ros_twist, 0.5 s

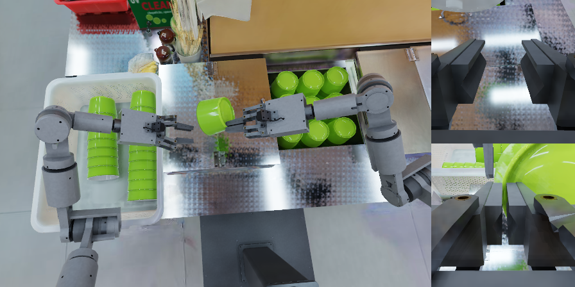R 458 132 311, 6 85 -53, 100 -5 4, 3. L 464 262 242, -2 -84 -55, -100 5 -4, 30. Camera 245 192 950, 25 -2 -97, -7 -100 0

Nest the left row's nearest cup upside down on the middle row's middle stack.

right_twist: {linear: {x: 0.071, y: -0.254, z: -0.024}, angular: {x: -0.53, y: -0.06, z: 0.16}}
right_gripper: {position: 0.000}
left_twist: {linear: {x: -0.002, y: 0.250, z: 0.019}, angular: {x: -0.10, y: 0.62, z: 0.89}}
left_gripper: {position: 0.030}
